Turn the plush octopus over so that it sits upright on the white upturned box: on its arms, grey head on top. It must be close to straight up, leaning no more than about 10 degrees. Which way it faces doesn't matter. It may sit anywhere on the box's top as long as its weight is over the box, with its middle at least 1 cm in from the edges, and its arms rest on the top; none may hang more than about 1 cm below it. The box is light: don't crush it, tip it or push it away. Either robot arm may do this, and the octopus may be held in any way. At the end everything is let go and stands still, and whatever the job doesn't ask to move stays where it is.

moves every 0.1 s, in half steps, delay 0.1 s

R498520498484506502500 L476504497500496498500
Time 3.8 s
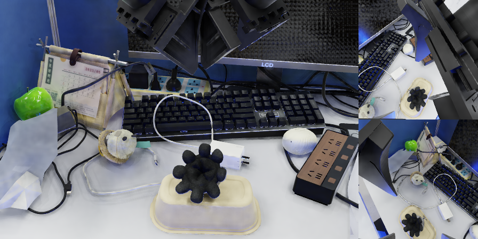C532 R511563394448570549568499573073 L495557385564566538550501413074

R496538498470512501500 L451508493502494498500
R493566493446520502500 L418522484502490496500
R495594490424528500500 L399538480502488498500
R502616484407536496500 L405552480500488500500
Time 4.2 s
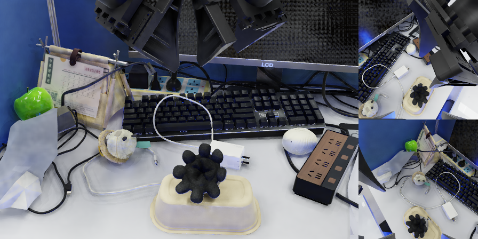C532 R510564395447572545572510569073 L487556384566563542553501415074

R505618475399542495500 L420556482500488500500
R509604475401544496500 L440554488500490502500
R510588479407546498500 L453552491498492502500
R512578483409548497500 L469542495498494502500
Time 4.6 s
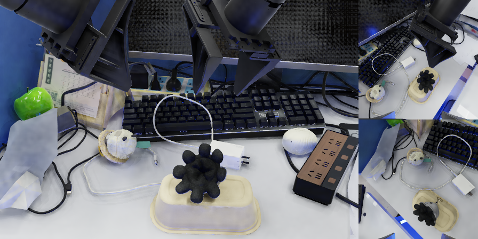C532 R511581395455587519585535540073 L473562380565560547558501419074

R510570485411550495500 L480538498496496504500
R511566487411550495500 L492532499496498504500
R511560487413552495500 L498528502497498506500
R513556491415552495500 L498528502497500506500
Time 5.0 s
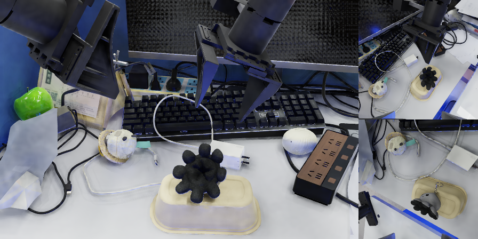C532 R512589397457590500590543508073 L470563379564559549560501420074

R514550497417552495500 L498526500497500506500
R514544501425548496500 L498526500495500507500
R514542503431544495500 L498528500495500507500
R512536501443534496500 L498524500497500506500
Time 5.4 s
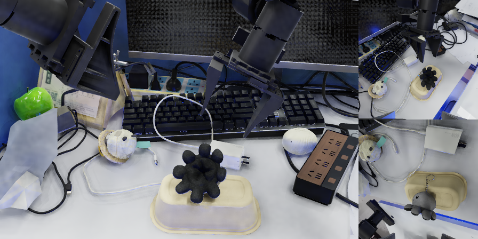C532 R514597399455587480587538468073 L470564380564560549560501420074

R510532501451528495500 L498516500
R508526499465518496500 L500508500
R510524497474512497500
R507518493477508496500
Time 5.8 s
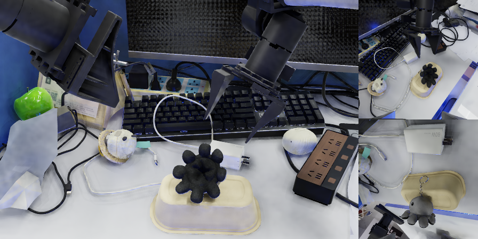C532 R515599402453585475583533456073 L470566379563561548560501420074

R507516491479506496500
R505518489479504496500
R505518489481504496500
R505518489481504496500
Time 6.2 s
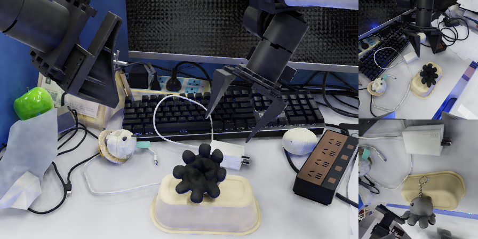C532 R515599402453584474583533455073 L470566379563561548560501420074

R505516489481504496500
R505514489483504496500
R505508493490504497500
R502500496
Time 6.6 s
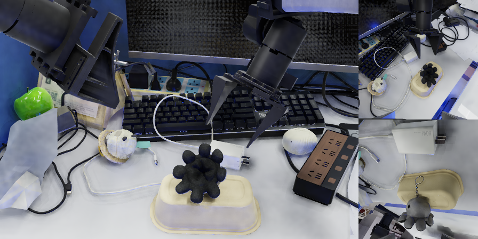C532 R515601401454583469583529452073 L470566380563561548560501420074

hold
hold
hold
hold
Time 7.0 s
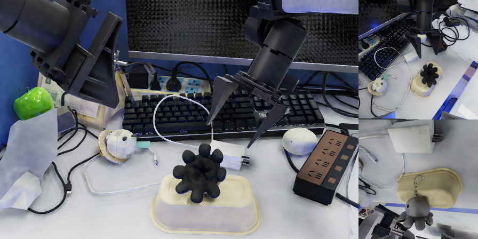C532 R515601401454583469583527451073 L470566380562561548560501420074

R491512495498494498500
R481526492495490494500
R468542487493484493500
R458554484493480489500
R455560477495478488500
R461562476497478488500
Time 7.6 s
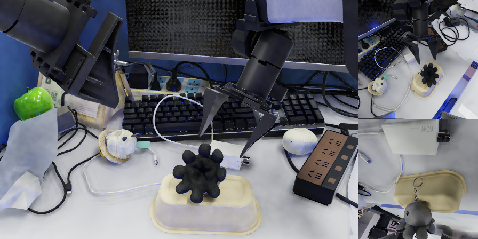C532 R510608398458582460586522455073 L470566380562561548560501420074

R474556481499482490500
R481550488501484492500
R487540495505488493500
R488532497508490495500
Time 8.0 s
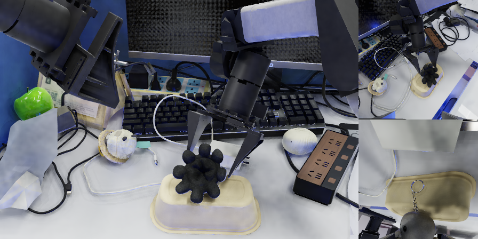C532 R508613395464581454589516458073 L470566380562561548560501420074

R490526501508490497500
R492524501508492497500
R494522503508492497500
R494520503508492497500
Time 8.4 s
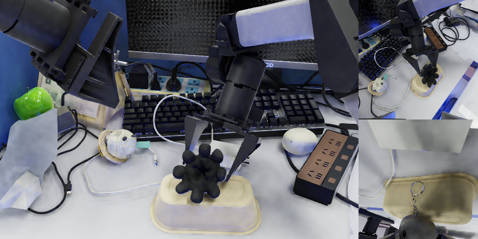C532 R507615394465581453590516460073 L470566380562561548560502420074

R496520502508492497500
R496520502508492497500
R496516504508494499500
R496512504506496499500
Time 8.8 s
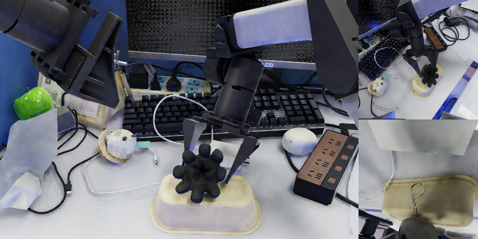C532 R506616394467582454591515462073 L470566380562561548560502420074

R500506504
hold
hold
hold
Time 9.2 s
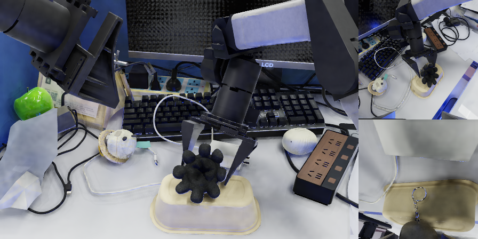C532 R506617394467583455591516463073 L470566380562561548560502420074

hold
R500500498498500500495
R500500498498500500495
R500500498498500500490
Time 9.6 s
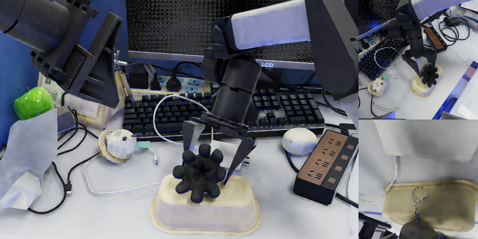C532 R506617394467583455592516463065 L470566380562561548560502420074

R500498498500500500490
R500498498500500500495
R500498498500500500490
R500498498500500500495
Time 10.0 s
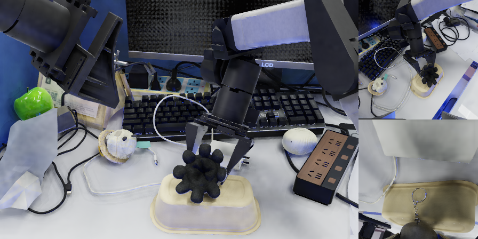C532 R506618394468583455592516463059 L470566380562561548560502420074

R500498498500500500495
R498480500505498506490
R498464500507496509495
R491442511527490525495
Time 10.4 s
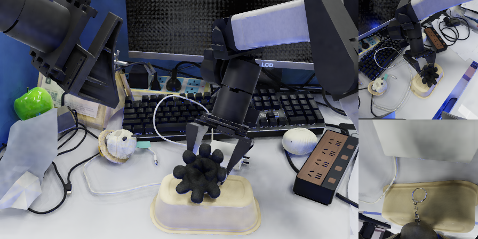C532 R506618394468583455592516464057 L470566380562561548560502420074

R484418520545484542495
R479400528566478557505
R474390535580474568500
R475402535582472568500
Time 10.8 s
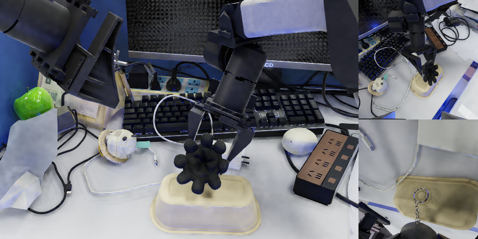C532 R506611395458585467590535475057 L470566380562561548560502420074

R477418535581472564500
R481434530579472558500
R487438530580474554500
R489438529582474554500
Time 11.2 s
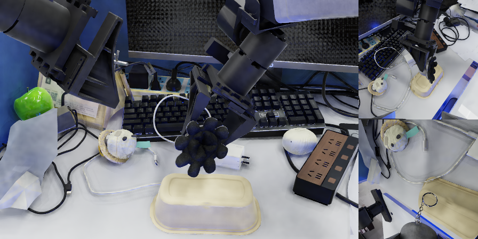C532 R503603397437577490577563509057 L470566380562561548560502420074

R491438531586474553500
R493440529586476551500
R495442527587476547500
R496440523589476545500
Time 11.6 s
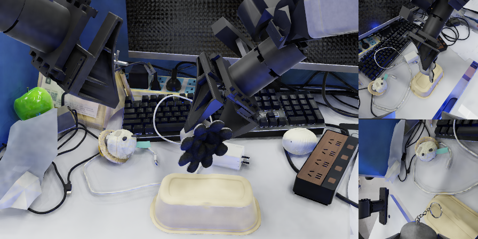C532 R503600398423563507560569541057 L470566380562561548560502420074

R496438523591476543500
R498436520593476543500
R500436518595478540500
R502432516597478538500
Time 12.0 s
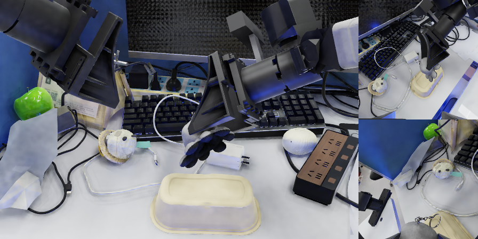C532 R503598399413547517545559567057 L470566380562561548560502420074

R501428514600480538500
R501432512602482537500
R505440506602484536500
R508456501590486531500
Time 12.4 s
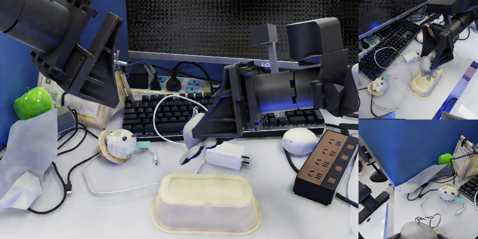C532 R503597399406526523531533589057 L470566380562561548560502420074

R510464499581488526500
R510474499567490521500
R508490499552492515500
R510504499535494508500
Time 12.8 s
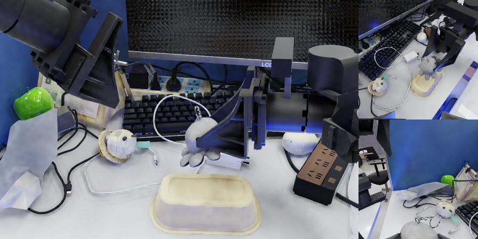C532 R503597398403509523523506597057 L470566380562561548560502420074

R510506497525496505500
R510506497515498505500
R510510497506498501500
R510506499
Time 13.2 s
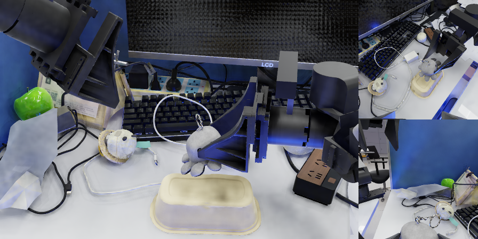C532 R504600398403506522522498598057 L470566380562561548560502420074

R508500499
R508496499
R508496499
R508496499
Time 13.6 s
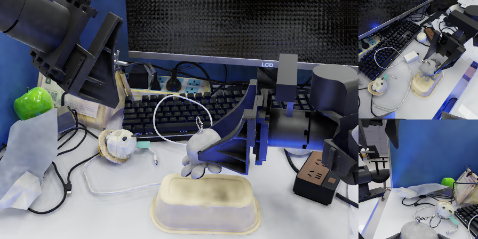C532 R504601398403506522521498598057 L470566380562561548560502420074

R508496499
R508496499
R504496498
R502496498
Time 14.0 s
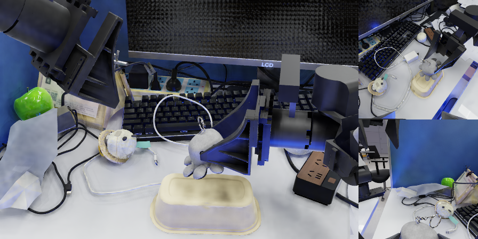C532 R505601398402506521521497598057 L470566380562561548560502420074

R500496498
R500496500
hold
hold
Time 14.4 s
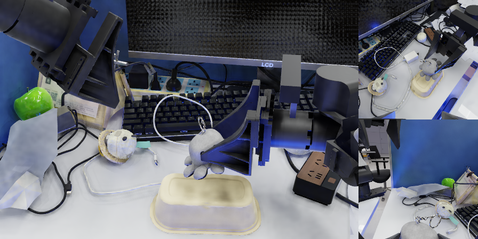C532 R505601397402506521521497598057 L470566380562561548560502420074

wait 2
R500502502502502502509
R499506506504502504500
R497514506509500505500
R495524511509500505500
R498534504
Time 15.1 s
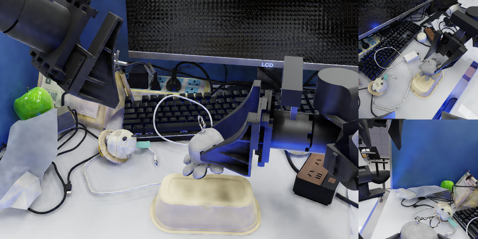C532 R504601398402503521521494598058 L470566380562561548560502420074

R500536500504498502500
R510530497502498500500
R515528494498498500500
R520526496
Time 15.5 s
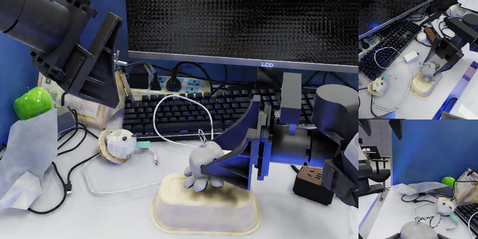C532 R505607398402503521521493598058 L470566380562561548560502420074

R518526496
R514524497496498498500
R510520497496500498500
R506522497492500497500
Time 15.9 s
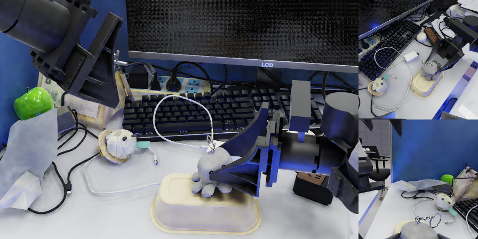C532 R508610397402503521521493598058 L470566380562561548560502420074

R506524497492500497500
R504524498490500497500
R504524498490500497500
R502524498490502497500
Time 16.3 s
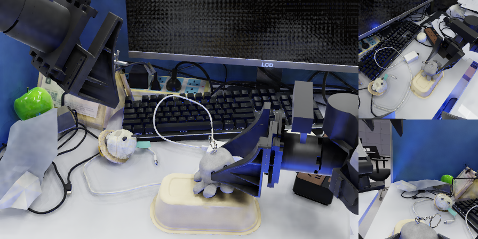C532 R509610397402502521521493598058 L470566380562561548560502420074

R502524498490502497500
R502524498490502497500
R502524498489502495500
R502522498487502495500
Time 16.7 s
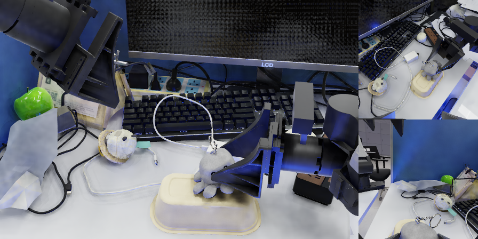C532 R509610397402502521521492598058 L470566380562561548560502420074

R502522498487502495500
R502522498489500495500
R502520496490500497500
R502520496490500497500
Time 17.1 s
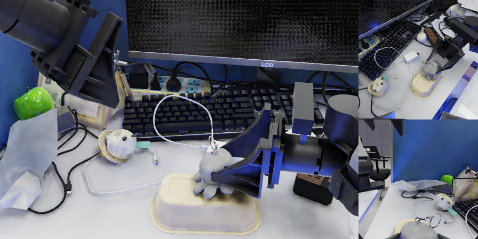C532 R509610397402502521521492598059 L470566380562561548560502420074

R502516496492500497509
R500512496494500497500
R500508496
hold
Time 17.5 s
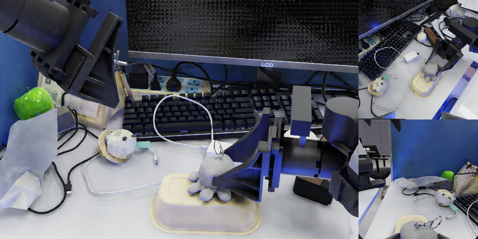C532 R509613397402505521521496598059 L470566380562561548560502420074

R500494500
R500494500
R500496500
R500496500
R500494500
R500496500
R500496500
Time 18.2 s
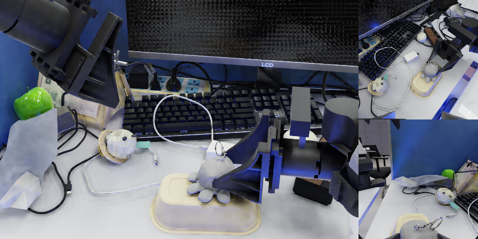C532 R509613397402505521521497598059 L470566380562561548560502420074

R500496502
R500496502
R500496502500500502515
R500496502500500502515
R498492502502500502510
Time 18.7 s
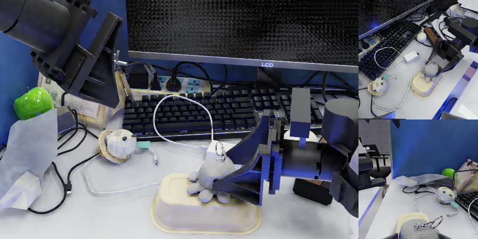C532 R510615396402507521521499598076 L470566380562561548560502420074

R495484507506500503500
R495482509509500505500
R497482508509500505500
R499472508508500501500
